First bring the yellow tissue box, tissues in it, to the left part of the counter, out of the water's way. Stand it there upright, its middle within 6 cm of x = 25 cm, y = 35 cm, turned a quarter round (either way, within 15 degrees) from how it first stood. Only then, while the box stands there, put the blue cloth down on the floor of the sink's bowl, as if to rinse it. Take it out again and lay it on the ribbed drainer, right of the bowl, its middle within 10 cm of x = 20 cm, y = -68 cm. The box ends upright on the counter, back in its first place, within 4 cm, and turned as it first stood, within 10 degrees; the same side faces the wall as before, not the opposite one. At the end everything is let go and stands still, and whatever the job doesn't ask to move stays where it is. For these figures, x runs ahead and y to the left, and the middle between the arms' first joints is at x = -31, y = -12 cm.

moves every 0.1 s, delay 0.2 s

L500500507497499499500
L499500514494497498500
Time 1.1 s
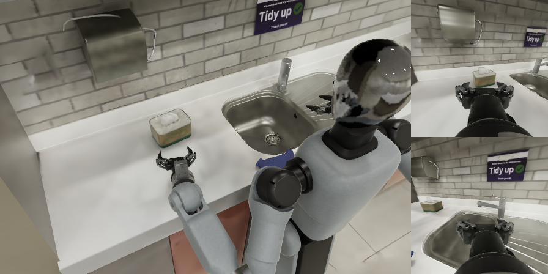C546 R623734535434528570573501569102e708738405 L471729458478526594597500523102e529738314

L501495526491496496500e430465499
L501495534489495495500e395429497
L502501537484494496493e387420519
L502503537483494495493e399427545
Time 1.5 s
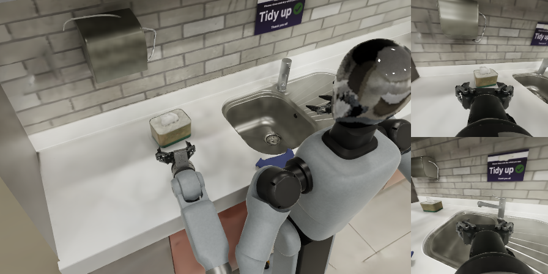C546 R623734535434528570573501569102e708738405 L469728467473537589595497530102e511729318

L501500524489496497494e437447536
L495498523490495498495
L497501530487494495500
L492495522491496499500
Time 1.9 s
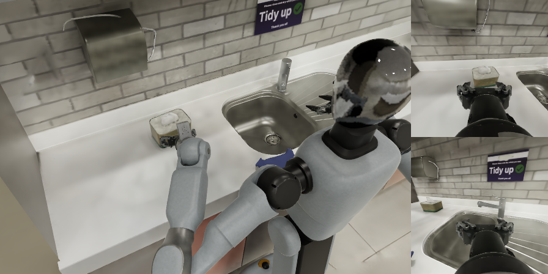C546 R623734535434528570573501569102e708738405 L471728478471553580593496536095e481702329

L489499520490494499500
L496503524489493496500
L492495525491496500500e503435554
L494500519492496498494
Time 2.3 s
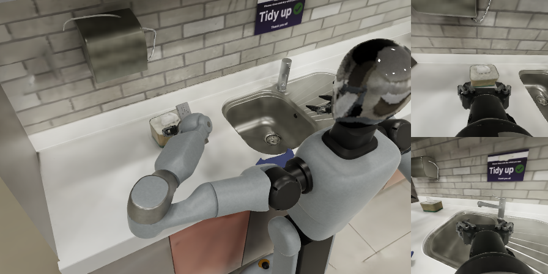C546 R623734535434528570573501569102e708738405 L471728488470566569590496544093e468662348

L495498517493496498494
L495496517495497499495
L495498513496497498500
L496499510496498499500
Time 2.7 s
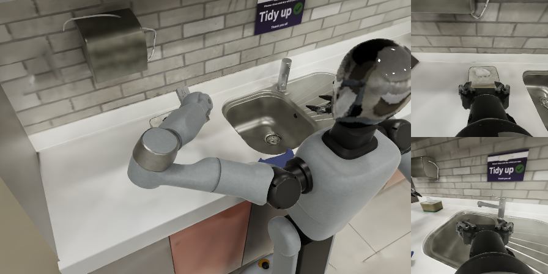C546 R623734535434528570573501569102e708738405 L470728495468574559588499548088e470643367

L497498507
L498499506498498499500
L499500506497498498500
L498499508497498499500e500500513
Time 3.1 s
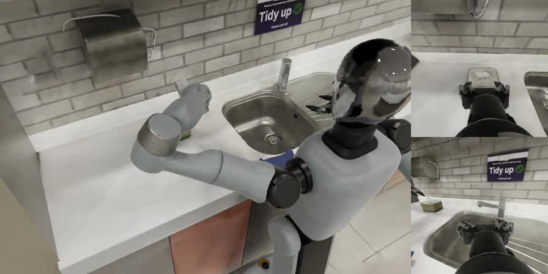C546 R623734535434528570573501569102e708738405 L469728499469578555586499551087e472638374

L497499508497498500500e499501512
L499499505
L499498502
hold
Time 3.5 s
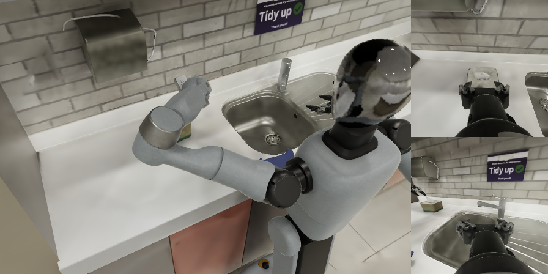C546 R623734535434528570573501569102e708738405 L469727502468580551585500553087e472638379

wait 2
L495501509
L490501518
L485500527
L482500532501499500500
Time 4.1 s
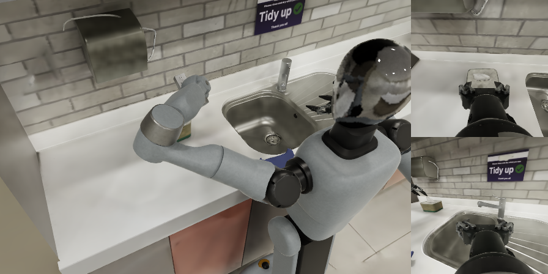C546 R623734535434528570573501569102e708738405 L467728504468580551585501553087e472638381

L481499532e500507526
L481500532e500509525
L480499534
L480499534501499500500
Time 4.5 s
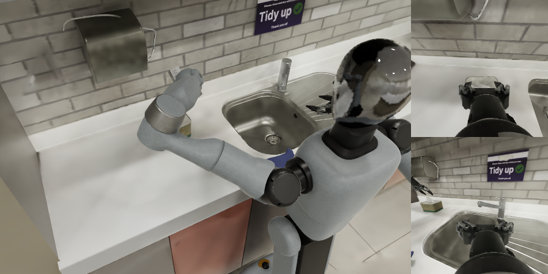C546 R623734535434528570573501569102e708738405 L461728517468580551585500553087e473639393

L485498522
L486505520500499500500
L486512525498500498500
L483516528496499498500
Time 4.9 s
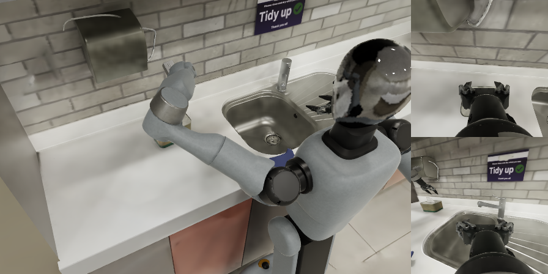C546 R623734535434528570573501569102e708738405 L455729527468580551584500554087e475641402

L484521519495498497500
L489529511493499495500e505520528
L491531505493499495500
L493529505496499497500
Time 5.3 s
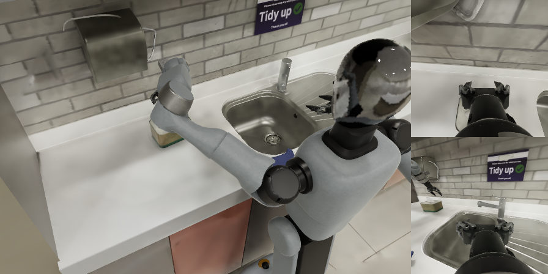C546 R623734535434528570573501569102e708738405 L451739535472586543584500554087e478646415

L496529504498500498500
L501525496
L505518489
L512508488499505500500
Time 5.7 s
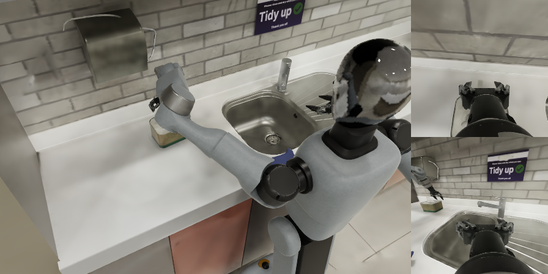C546 R623734535434528570573501569102e708738405 L449751536475588540584499554087e478652420

L517504487498510500500
L520500489498515499500
L522501488497518498500
L521502485497518499500
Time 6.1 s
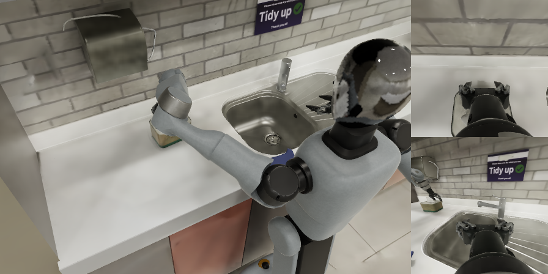C546 R623734535434528570573501569102e708738405 L455752531481589541590500543087e477650416

L520502485497518499500e508476497
L519502483497519499500e510476498
L516501482497519500500
L515502479496518500500
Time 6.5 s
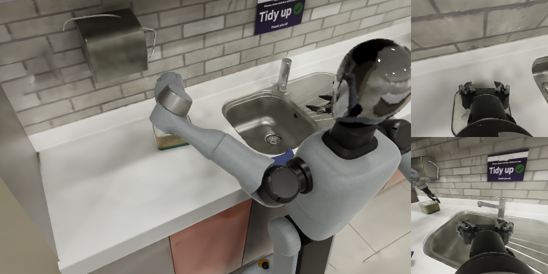C546 R623734535434528570573501569102e708738405 L464753526494591541599499517087e478645413

L516502478496518500500e507484497
L514501478497518500500e511480499
L511501478497519501500
L509502476496519501500
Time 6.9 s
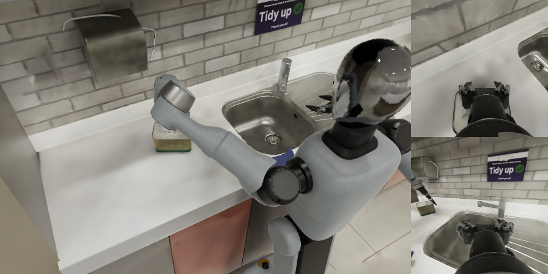C546 R623734535434528570573501569102e708738405 L470753518504592538599500490087e480639411

L509502476497518501500e510486501
L507500477497518501500e512484502
L505501474496519502500
L502501474497518501500
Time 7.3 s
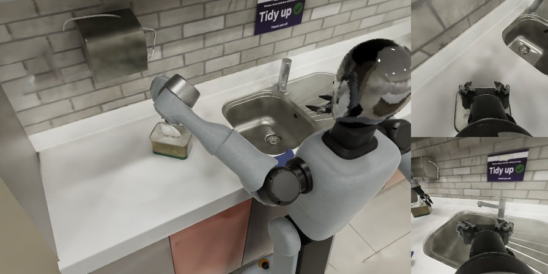C546 R623734535434528570573501569102e708738405 L474753509513594532593500463087e483634410

L501501474497518501500
L499501474497518502500
L499501475497519502500
L496501475497518502500
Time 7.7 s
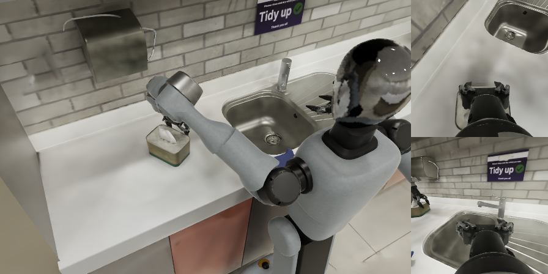C546 R623734535434528570573501569102e708738405 L474753499518596524580500439087e484631409

L493501474498518502500
L491500474498518502500
L490500474497518502500
L484500474497518503500
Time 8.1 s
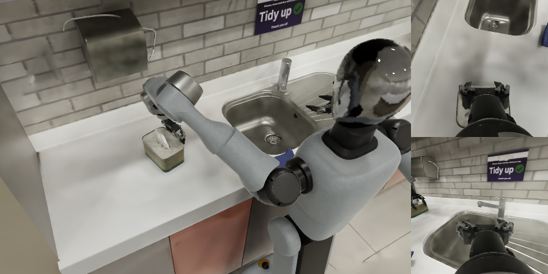C546 R623734535434528570573501569102e708738405 L473753490520597516563500422087e484630408

L478500474498518504500
L471500478498510505500
L469500484498502505500
L472499488498500504500
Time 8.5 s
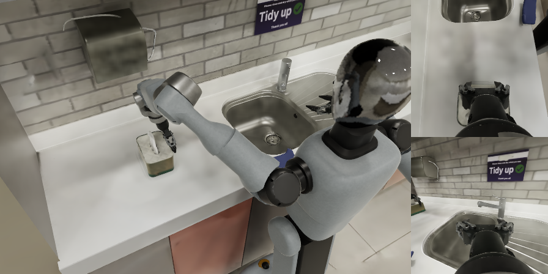C546 R623734535434528570573501569102e708738405 L465754479517598507540500409087e483629405

L476499492498496504500
L479500495498493503500e495505497
L483501496498492502500e495506497
L486501498499493502500
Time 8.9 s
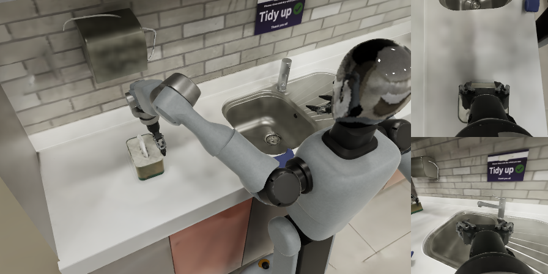C546 R623734535434528570573501569102e708738405 L456753476512599506544500410087e483630405

L490500499500496502500
L492500498500497501500
L492500497499497501500
L491500497499497501500
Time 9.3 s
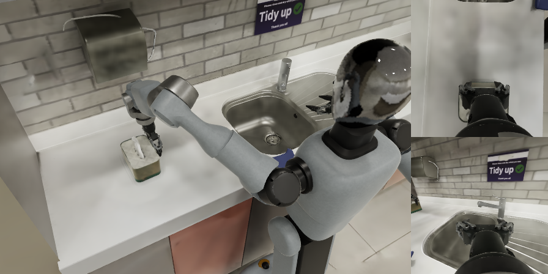C546 R623734535434528570573501569102e708738405 L451754475509599506551500414087e482631404

L492501496499497501500
L492500496499497501500
L494500497
L497501498
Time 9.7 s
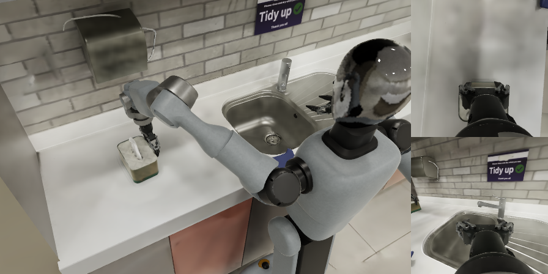C546 R623734535434528570573501569102e708738405 L448753474508600505554500416087e481631404

L499501498
L499501498
L499501498
hold
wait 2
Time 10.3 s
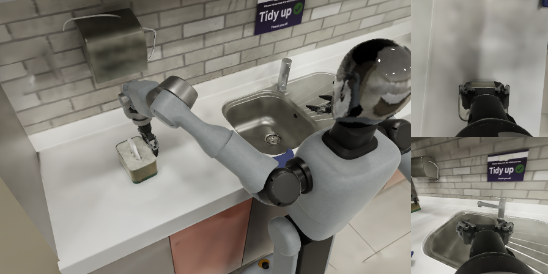C546 R623734535434528570573501569102e708738405 L447753474507600505555500416087e481631404

hold
R498501497499497498500 L504491502
R496502494498494496500 L508482505
R495503492498492495500e528471516 L507470507
R494503491498490494500e533463519 L506464505
R495506492498491492500 L503465504
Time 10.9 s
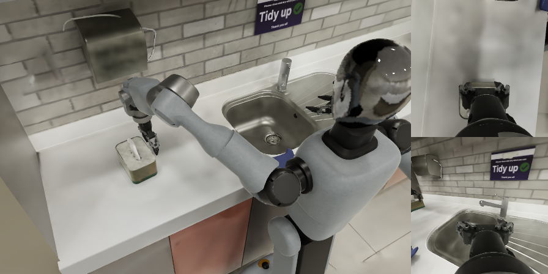C546 R622734533431531565569500573102e711735407 L448749474508600504555499417087e483630403

R495504492497491493500 L496465501
R493504490497489493500e523466523 L490466497500500501500
R494503491498490493500e524460524 L487466496
R494505490497490493500 L479478490500500502504
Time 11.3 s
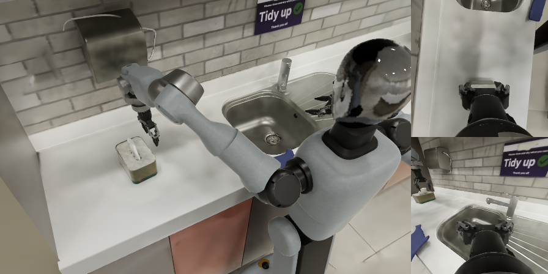C546 R619735529426540554558497582102e721724415 L448736474508600504555499417087e485625401

R494505489497489493500 L471488485499500503500
R494504491497490493500e512469525 L468495481
R494504492497490493500e512466526 L468496483499500502506
R494504491498489493500 L467498482499500502505
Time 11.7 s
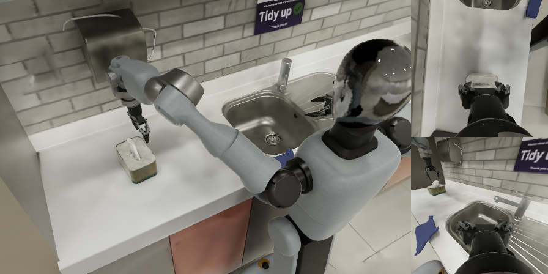C546 R616736525423549540544496590102e728711424 L439728469506600503555499417090e485624398

R494503491498490493500 L468499482499500502500
R497502496499494496500 L480499489
R496502495499494496500e503478517 L480500490500500502505
R495504492498492494500e503474523 L475502486500501502505
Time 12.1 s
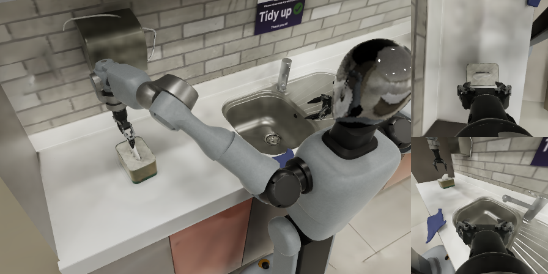C546 R613738521423557528531496595102e731701434 L427728462503600501555499417094e482627396

R492504489497489493500 L468504481499500502500
R491505486497489493500 L473514484e494511506
R490505483498489492500 L478523489499499502500e495511508
R490504484498490493500 L484524490
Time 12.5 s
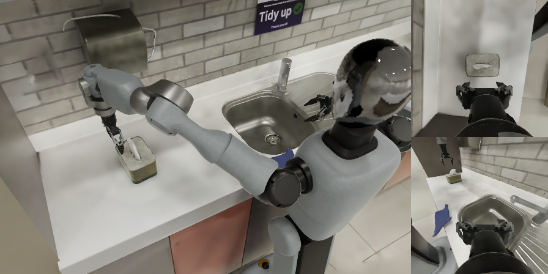C546 R610739517425565515517497599102e731693444 L416730455501600501555500416099e479631396

R487505479499489493500 L492518496
R485507472500489492500 L496515499
R485506472500490493500 L499513501
R485506471500491494500 L500507501
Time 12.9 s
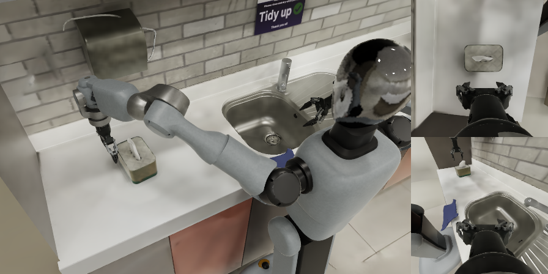C546 R606741510430571504504498600102e729688452 L412738452500600499556499417099e477634398

R484507469500491493500 L501502501
R483508465500490493500
R489505478500494496500 Le504496505
R490506478500495496500 Le504496506
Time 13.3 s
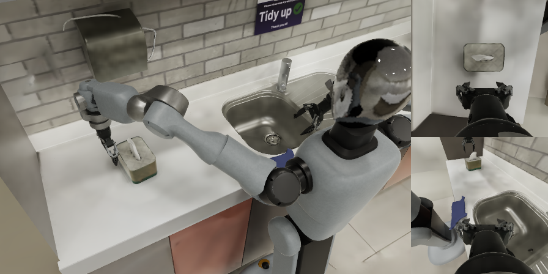C546 R599744497438578495489498599102e726682462 L412741452500600499556499417099e477635399

R487508472501493495500
R483509464501491494500
R490505478500495496500
R493505479501494495500
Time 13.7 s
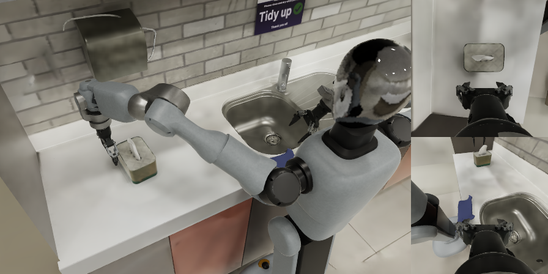C546 R594746488442581491482498598102e722677469 L412741452500600499555499417099e478635400

R487506474501493495500
R485508466501491493500
R491506478501495496500e474464520
R493509483502495496500e473465518
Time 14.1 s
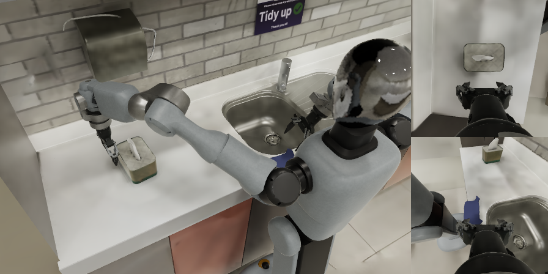C546 R589748479449585487474499597102e715666478 L412741452500600499556499417099e478635400

R494512484501495495500 Le504497505
R493512482501494495500 Le504497506
R493509486501495497500e467472515
R494507487501496498500e469469510
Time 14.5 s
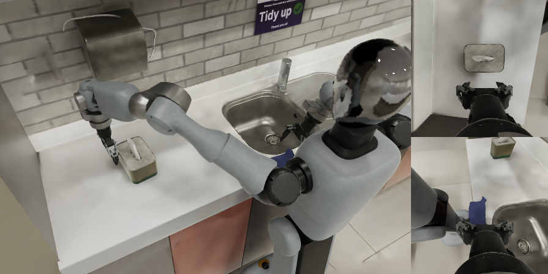C546 R586751471455588485468500595102e703653487 L412740453500600500555500417099e478634401

R499506494501498497500
R499506496
R498507498500498499500e479480503
R497507497500498499500e474475502
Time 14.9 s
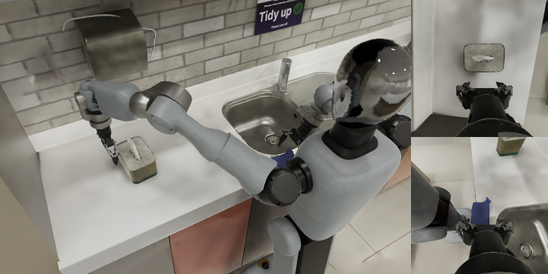C546 R584754467459590484464500593102e692644491 L412741452500600499555500417099e479634401

R500508500502499497500
R499507498
R499506497501498499500e479483500
R499503498e484484498 Le503498505
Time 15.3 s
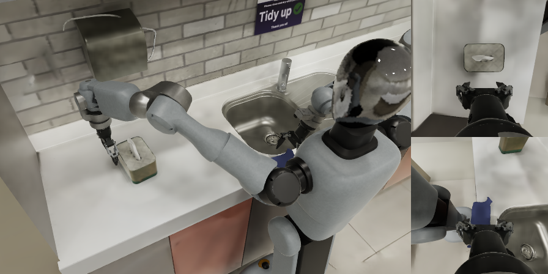C546 R583757466461591484462500592102e684637492 L412741452500600499555500417099e479634402

R502502502 Le503498505
hold
hold
hold
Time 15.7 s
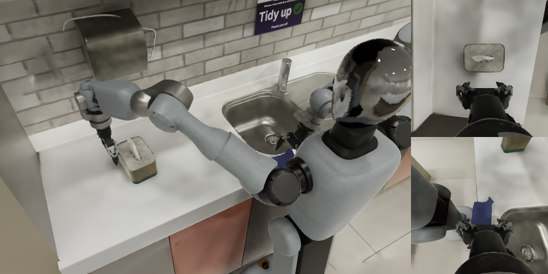C546 R582758465461591483460500592102e680634493 L412741453500600499555500417099e479633403

hold
hold
hold
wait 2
R500503499
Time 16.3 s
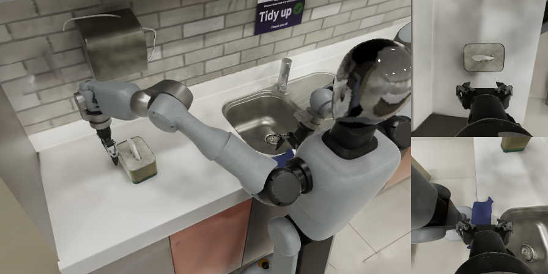C546 R582758466461591484460500592102e680634493 L412741452500600499555500417099e479633403

R500506498501502500500
R501506497e489492500
R502506494e486489499
R502507497501501500500
R501506497
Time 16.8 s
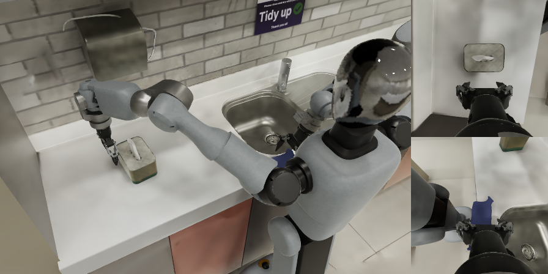C546 R582760466461591485462498593102e678633493 L412741452500600499555500417099e479633403

R502506494500501500500
R501506495501501501500e489496501
R502506494e488494501
R503506495501501499500
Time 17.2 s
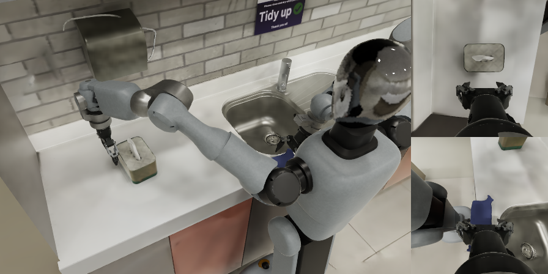C546 R582762465460591488464496593102e675632494 L412741452500600499555500417099e479633403

R501507497
R501506494500501500500
R499505496
R499506496
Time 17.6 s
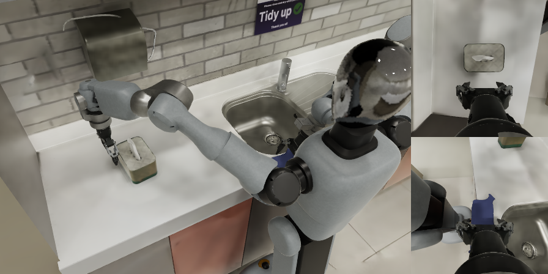C546 R583764465459591490466495594102e671632495 L412741452500600499555500417099e479633403

R499504497
R498504498
R497506498
R498504498
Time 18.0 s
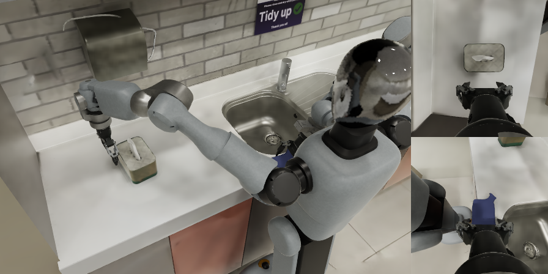C546 R583766464459591490466495594102e670633496 L412741452500600499555500417099e479633403

R498504499
R497505499
R497504499
R498503498
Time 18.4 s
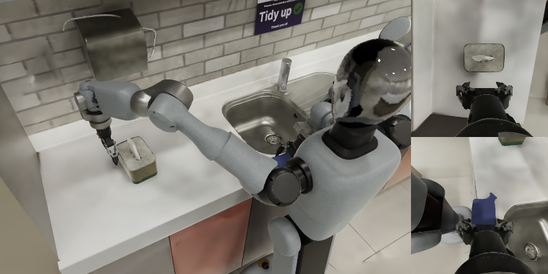C546 R582768464459591490466495594102e668634498 L412741452500600499555500417099e479633403

R498502499
R499503499
R499503499
R500503499
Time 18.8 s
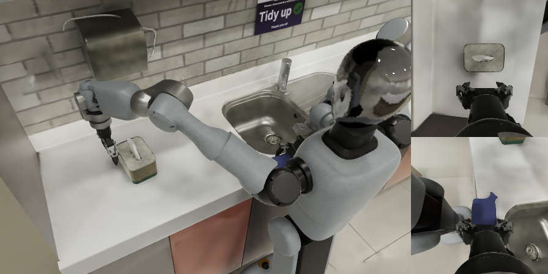C546 R582770464459591490466495594102e667636499 L412741452500600499555500417099e479633403

R500503499
R500504499
R500504499
R500500500
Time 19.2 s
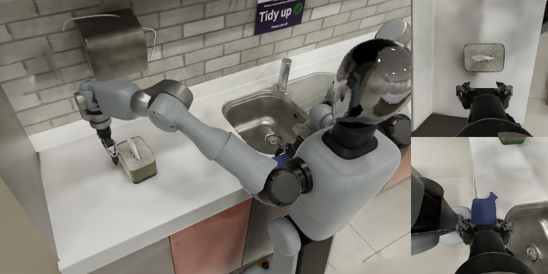C546 R581770464458590490466494594103e666636499 L412741452500600499555500417099e479633403

R500500500500500500500
hold
hold
R500498499500500500485
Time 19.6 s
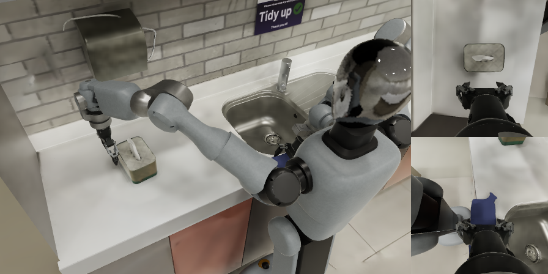C546 R581770464458590491466494594103e666636499 L412741452500600499555500417099e479633403

R500496501500500500485
R499495502499500500471
R500496502499500500479
R500497501500500500470
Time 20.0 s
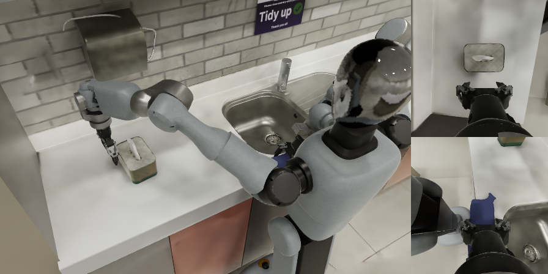C546 R580769465458590491466494594085e667636499 L412741452500600499555500417099e479633403

R501497499500500499478
R502499497499500499478
R503500496499499499488
R502501498499500499492
